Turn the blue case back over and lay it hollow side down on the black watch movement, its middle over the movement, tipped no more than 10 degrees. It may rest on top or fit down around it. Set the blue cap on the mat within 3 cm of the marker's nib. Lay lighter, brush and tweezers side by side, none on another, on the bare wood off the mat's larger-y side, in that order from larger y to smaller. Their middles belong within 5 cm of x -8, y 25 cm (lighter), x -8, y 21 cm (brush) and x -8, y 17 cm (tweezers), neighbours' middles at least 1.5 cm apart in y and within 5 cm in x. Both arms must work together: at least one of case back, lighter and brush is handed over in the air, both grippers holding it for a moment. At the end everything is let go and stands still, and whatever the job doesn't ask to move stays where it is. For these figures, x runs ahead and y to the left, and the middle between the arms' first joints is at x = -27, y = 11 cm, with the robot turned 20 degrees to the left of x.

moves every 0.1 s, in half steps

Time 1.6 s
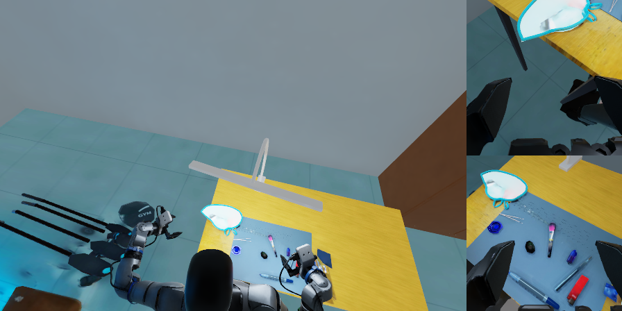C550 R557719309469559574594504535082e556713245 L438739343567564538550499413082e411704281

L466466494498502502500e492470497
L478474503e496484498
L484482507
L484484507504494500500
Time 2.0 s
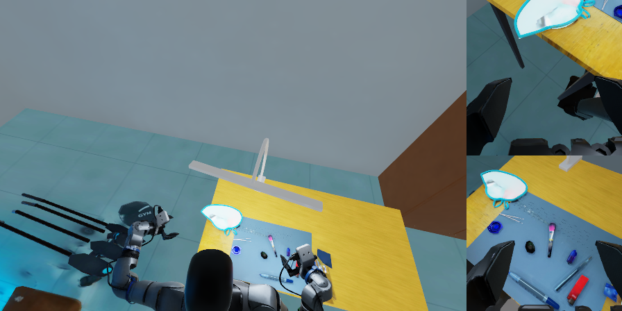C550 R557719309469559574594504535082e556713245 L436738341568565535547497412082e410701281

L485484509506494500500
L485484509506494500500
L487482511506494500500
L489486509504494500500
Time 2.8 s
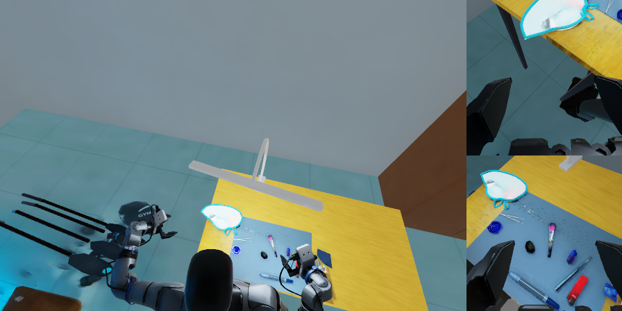C550 R557719309469559574594505535082e556713245 L434736342567564537550499413082e410701280

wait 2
R498500502e500500502
R494502504500498502500e500502504
R487506511500494506500e501506510
R479510517501490510500e503508516
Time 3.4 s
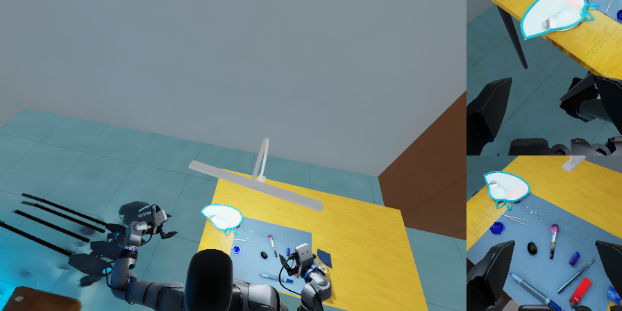C550 R555720310466559574593507537082e556714246 L434736342567564538550499413082e410700280

R474514524501488512500e503512522
R464516529501484514500e504514526
R456518533499480516500e504514532
R446518538499476518500e505514538
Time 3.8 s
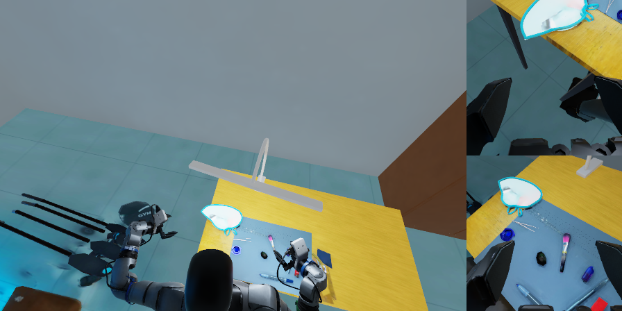C550 R549722316455555571588514545082e557716251 L434736342567564538550499413082e410700280

R436520538497474518500e503516544
R428520539497470518500e501516548
R420522537495466516500e502514552
R414522538493464517500e500512556
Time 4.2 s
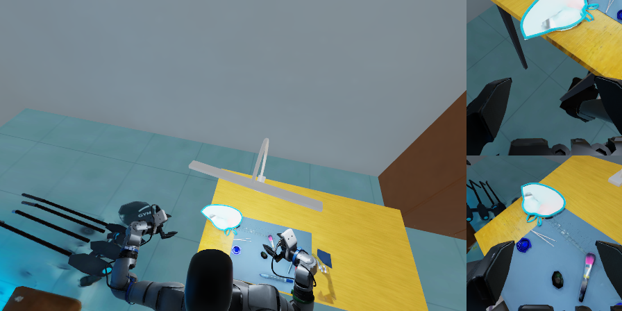C550 R538725323438550561577524559082e557719260 L434736342567564538550499413082e410700280

R404522535493462515500e498510560
R400522529493460511500e496508562
R395522521492456507500e494504563
R393522513490454505500e492500567
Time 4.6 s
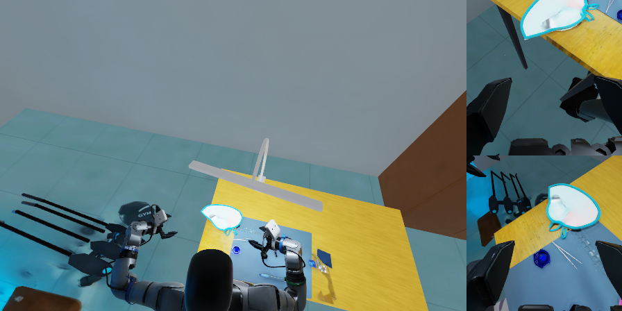C550 R521729329423548542560530574082e556720272 L434736342567564538550499413082e410700280

R392524507490454501500e491496567
R396526499492454495500e489492567
R401530493491454489500e487488567
R407534484493454482500e485484567
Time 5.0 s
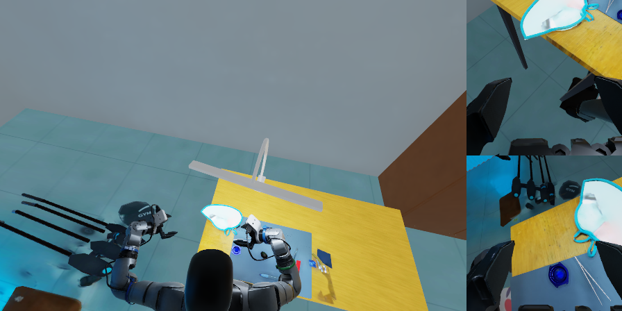C550 R504733329417552518539533586082e554719284 L434736342567564538550499413082e410700280

R416540480493456478500e482480565
R430542477494458474500e482476561
R442546476496460470500e480472559
R456548477498462468500e480468556
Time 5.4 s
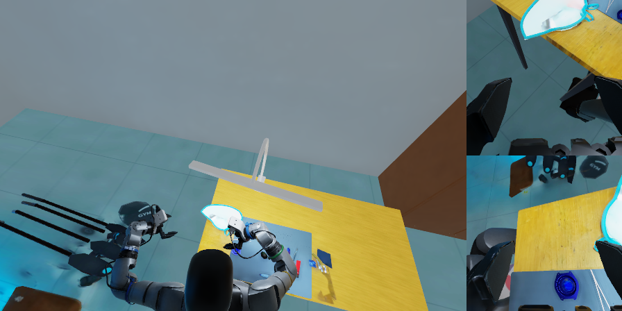C550 R492741326425566497523531592082e550714295 L434736342567564538550499413082e410700280

R470552478500466464500e479466552
R487552483503468462500e479464548
R501552490505472460500e479462544
R514548497507474459500e479460542
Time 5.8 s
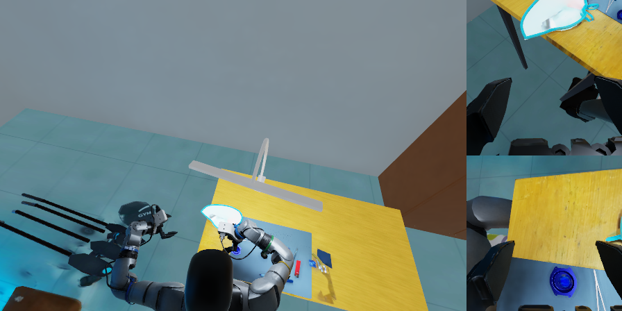C550 R491750324444582486512525596082e547708303 L434736342567564538550499413082e410700280

R524544504509478457500e478458538
R533540512511482459500e480458533
R541534519513484459500e480460529
R546526525513486461500e482462525
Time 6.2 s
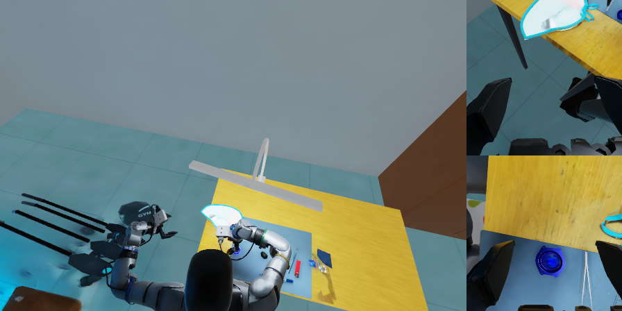C550 R498757325469594486506517598082e543702309 L434736342567564538550499413082e410700280

R548518531516488463500e483462521
R546512535516490467500e485464519
R544506535516492471500e485468515
R540500535514494475500e487470513
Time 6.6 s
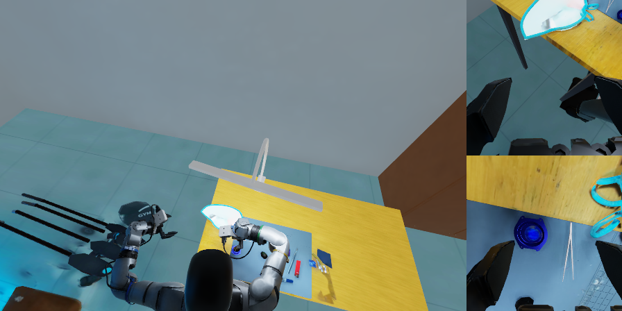C550 R507760330489599492503509600082e541696312 L434736342567564538550499413082e410700280

R534496532515494479500e489474511
R530494530513496481500e491478509
R522492525511498487500e492482507
R512490523507500491500e494486504
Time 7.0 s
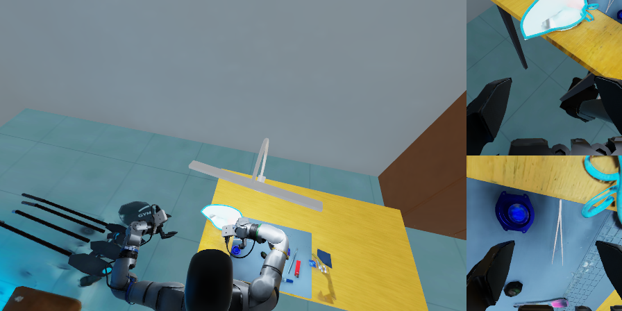C550 R512761333500600496501504600082e540694313 L434736342567564538550499413082e410700280

R501488516506500498500e496490504
R497488516
R495486514506498502500
R495486514
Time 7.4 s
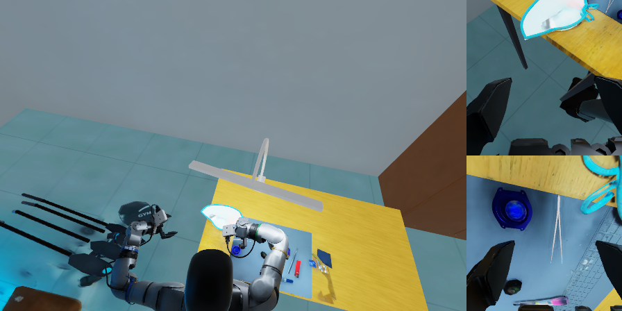C550 R513761333501600497502503600082e540693313 L434736342567564538550499413082e410700280

R495488514
R495492510
R496494506
R498496504
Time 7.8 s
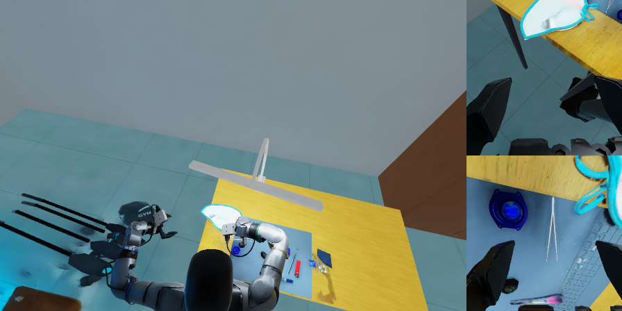C550 R512760335501600499501501600082e539693313 L434736342567564538550499413082e410700280

R498496502
R500498502
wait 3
R500502500500500500460
R500506500500500500460
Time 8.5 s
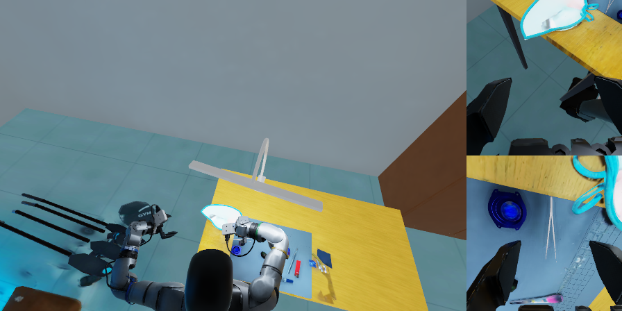C550 R512760335500600499501501600059e539692313 L434736342567564538550499413082e410700280

R500508498500500500460
R500512496500498500479
R500514496498498500491
R498512496
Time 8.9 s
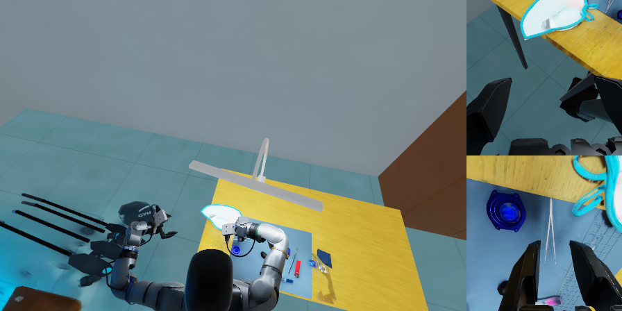C550 R512760335500600500500500600029e539693313 L434736342567564538550499413082e410700280

R502512494
R501514492
R501514492
R502514494
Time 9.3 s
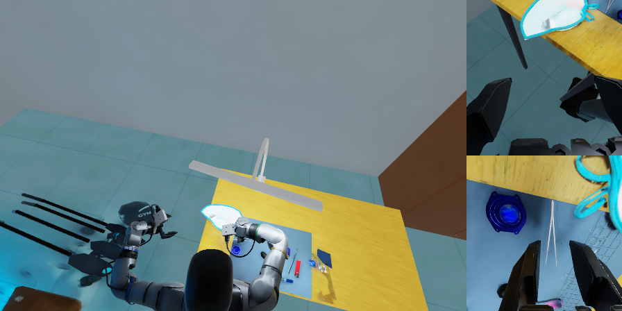C550 R512762335500600499500501600029e539694313 L434736342567564538550499413082e410700280

R502514496
R502514494
R502514494
R502514494
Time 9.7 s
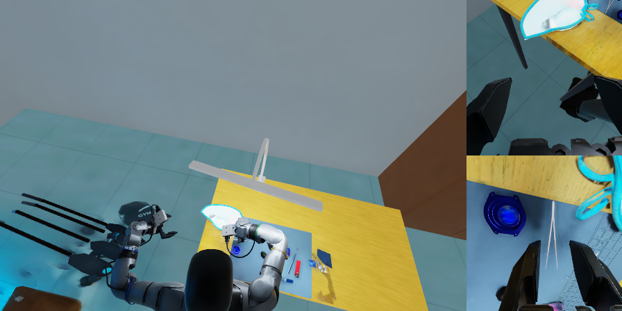C550 R512763335500600499500501600029e539695313 L434736342567564538550499413082e410700280

R502514494500498498500
R502516494
R502516494
R502512494
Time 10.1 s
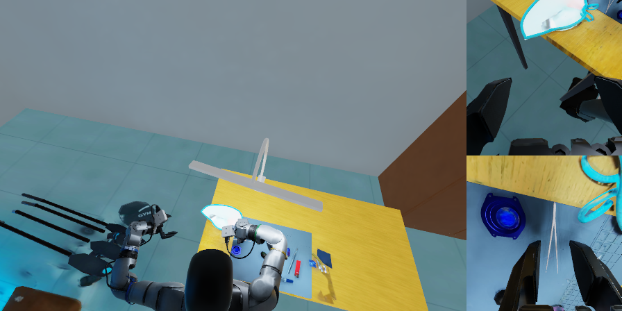C550 R512764334500600500500500600029e539696313 L434736342567564538550499413082e410700280

R502512496
R502514494
R502516494
R502516494
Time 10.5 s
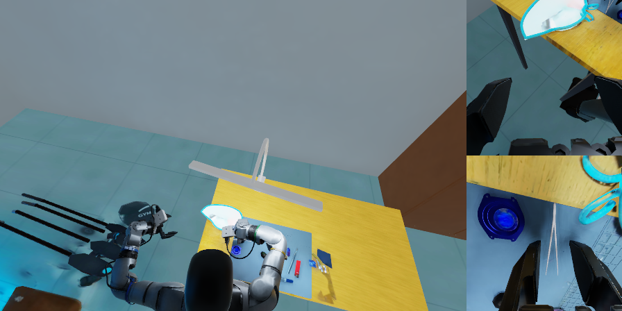C550 R512766334500600500500500600029e538696313 L434736342567564538550499413082e410700280

R502516494
R502512496
R502512496
R502514494
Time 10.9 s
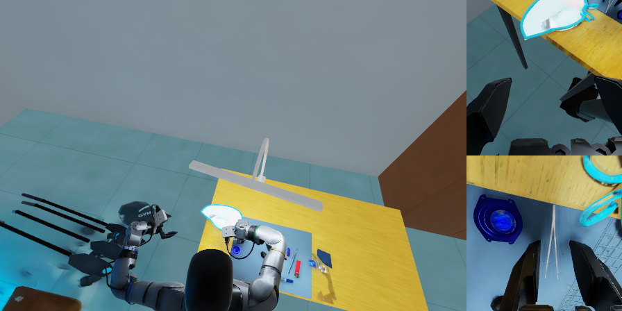C550 R512767335500600500500500600029e538697312 L434736342567564538550499413082e410700280

R502514494
R502516494
R500500500500500500500
hold
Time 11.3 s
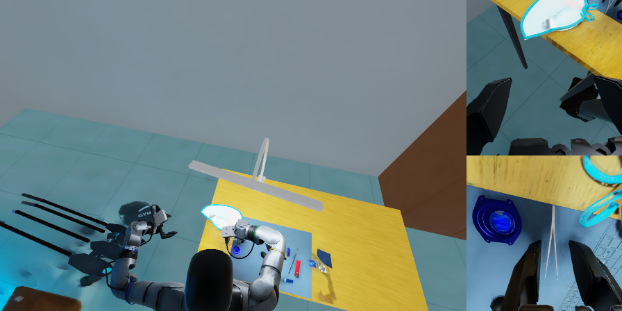C550 R512767335500600500500500600027e538697313 L434736342567564538550499413082e410700280

R500500496
R500500496
hold
hold
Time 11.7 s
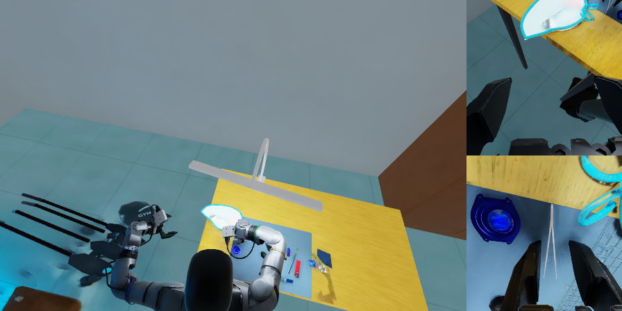C550 R512767335500600500500500600027e538697312 L434736342567564538550499413082e410700280

hold
R500502496498500500473
R500504498498500500473
R500504498500500500486
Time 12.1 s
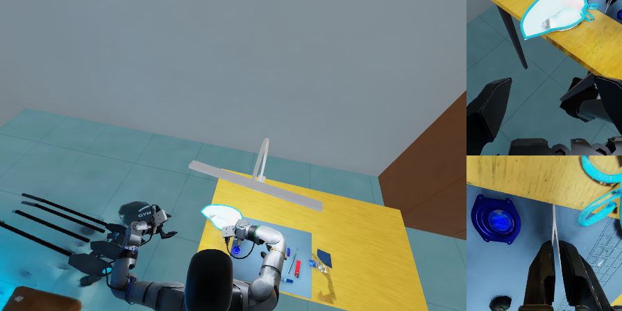C550 R512767335500600500500500600007e538697312 L434736342567564538550499413082e410700280

R500504498500500500494
R500504498500500500494
R502504498500500500494
R502508498
R502508498
R502506498
R500506496
R500506496
R500506496
R500500500
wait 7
R500458500
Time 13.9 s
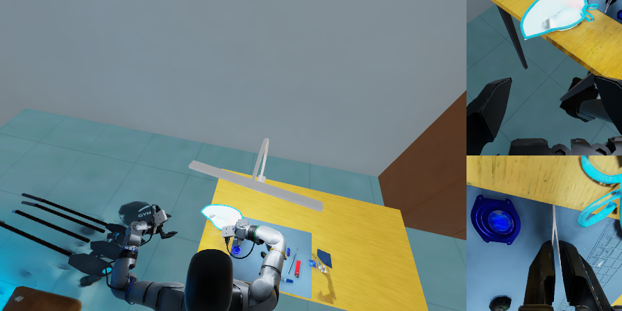C550 R512766335500600500500500600007e538696313 L434736342567564538550499413082e410700280

R500416500
R500428496
R491468491
R495494492
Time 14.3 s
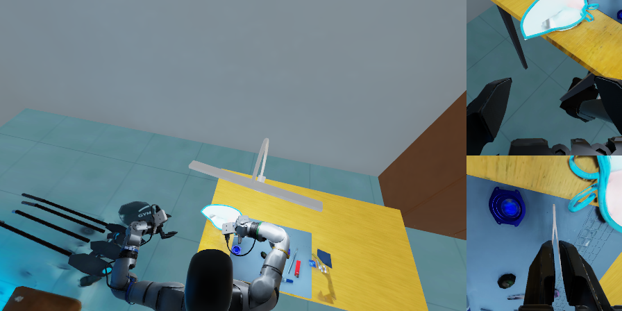C550 R512757335500600501499499600007e540691313 L434736342567564538550499413082e410700280

R498496500
R498496500
R498496502
R498496502
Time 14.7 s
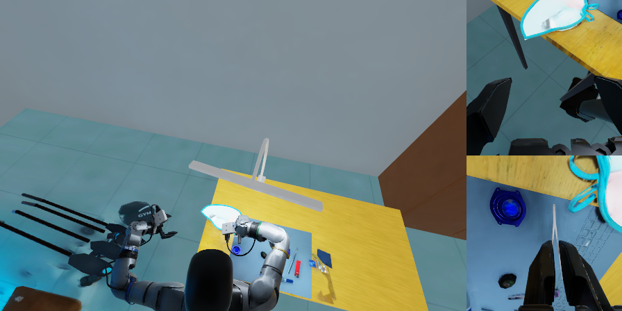C550 R512757335500600500500500600007e540691313 L434736342567564538550499413082e410700280

hold
hold
hold
R494498502502494500494e498498500
R478498501504478502494e492496503
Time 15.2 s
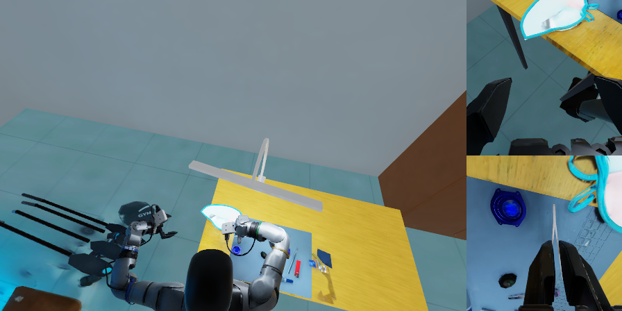C550 R511756336500600501498499600007e539690313 L434736342567564538550499413082e410700280

R456498499508456503494e484494507
R435502490510430505494e477492510
R424504477510410505494e473490510
R423504459508396501494e469488510
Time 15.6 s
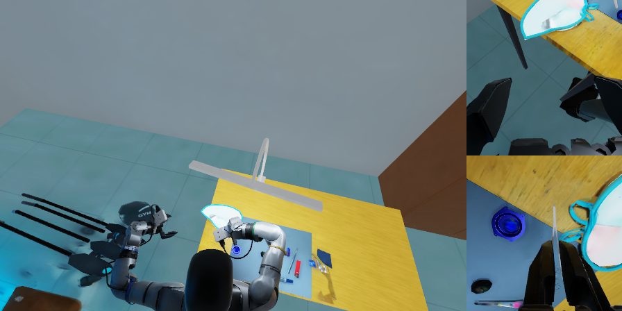C550 R500756334495600506459493591007e536688315 L434736342567564538550499413082e410700280

R430508441504390498494e465486510
R447512427499388492494e464486508
R469516422495394488494e466486506
R487516425493406486494e472488504
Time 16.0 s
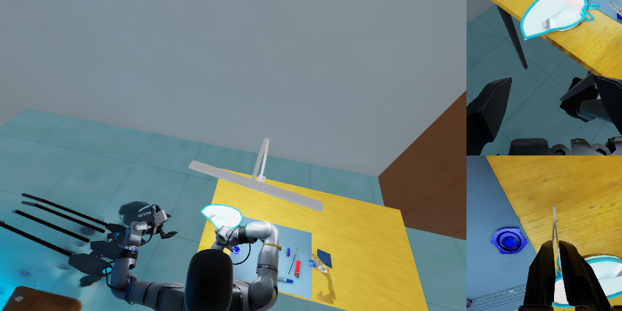C550 R490757324495600503413494548007e530686316 L434736342567564538550499413082e410700280

R502514438493426486494e478492503
R507512457495450490494e486496501
R508508477498474494494e494498500
R507506487498490496494
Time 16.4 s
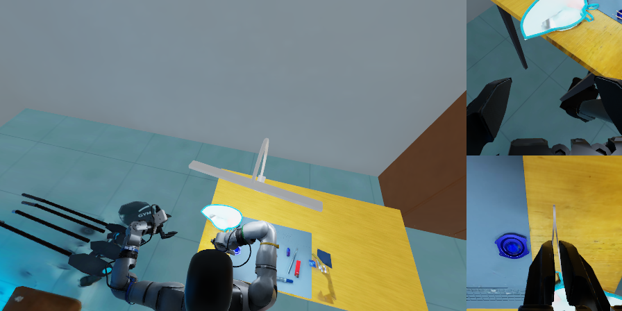C550 R490758318499600500403499523007e527684317 L434736342567564538550499413082e410700280

R503504492
R504504494
R504504496
R504504496
R502502496
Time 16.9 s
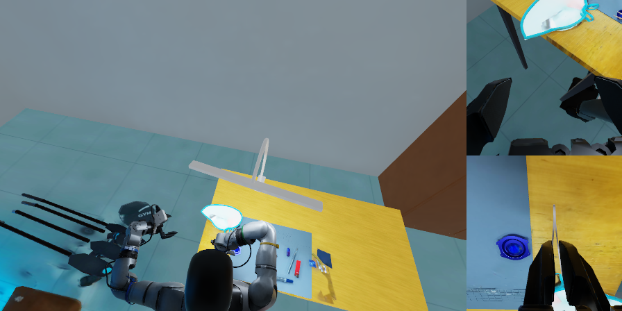C550 R491758318500600500402500522007e527685317 L434736342567564538550499413082e410700280

hold
hold
R500520500e496514500
R500554500e488538499
R500568500e486548497
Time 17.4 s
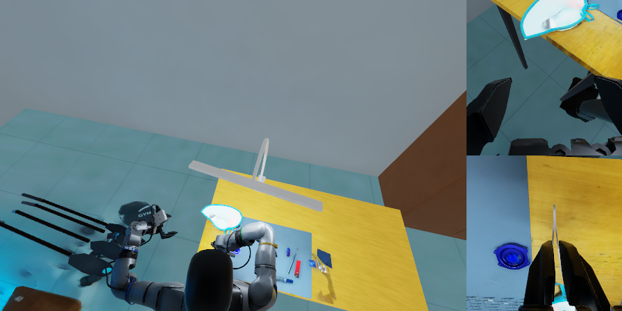C550 R491763316501600498402501521007e526688317 L434736342567564538550499413082e410700280

R502544506e492530497
R503516508
R502504504
hold
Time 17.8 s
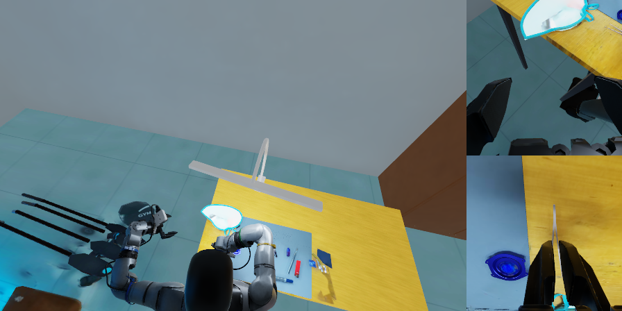C550 R491767317501600499402501521007e525691316 L434736342567564538550499413082e410700280

hold
R500502500500500500522
R500502500500500500522
R500502500500500500517
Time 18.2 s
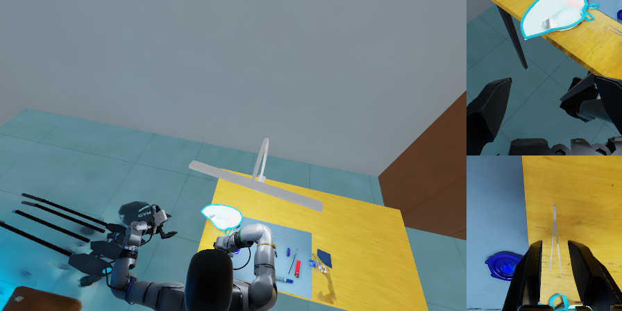C550 R491767317501600500402501521026e525691316 L434736342567564538550499413082e410700280

hold
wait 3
R500488500
R500474500
R500446500
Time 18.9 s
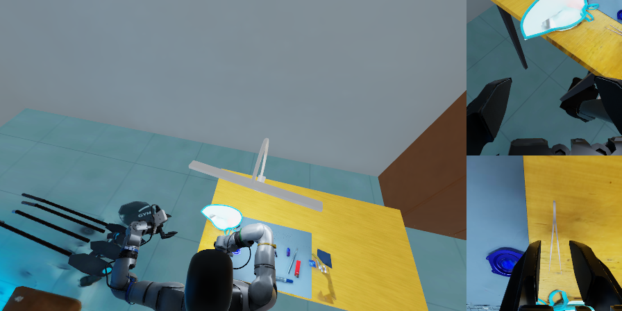C550 R491765318501600500402501521028e525689317 L434736342567564538550499413082e410700280

R498426498
R498446494
R495474492
R496494494
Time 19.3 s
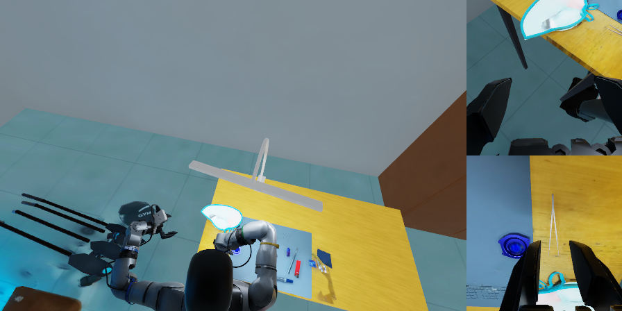C550 R491757317501600500402501521028e527684317 L434736342567564538550499413082e410700280

R498494500
R498496500
R498496500
R498496502
hold
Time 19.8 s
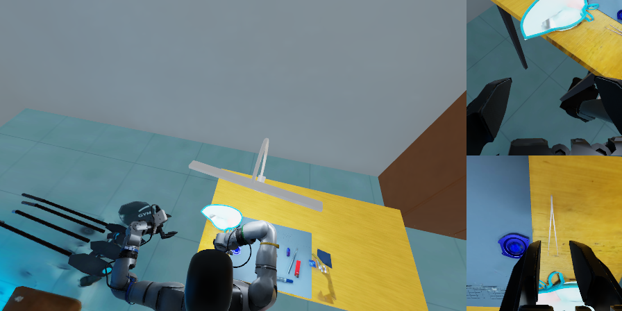C550 R491757317501600500402501521028e527684317 L434736342567564538550499413082e410700280

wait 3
R498500504502498502500e504500500
R497498516505496508500e510500499
R492496533511492515500e520500497
R491496549516486523500e532502496
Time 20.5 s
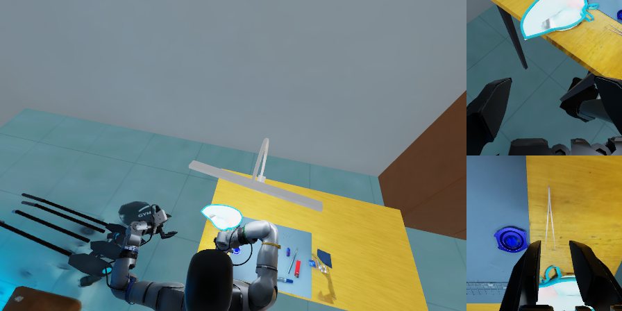C550 R490756321496600503402495519028e530683316 L434736342567564538550499413082e410700280

R494496563522480527500e540504493
R507494570524474528500e547504489
R523492569526470524500e553502484
R544494563525466518500e557502480
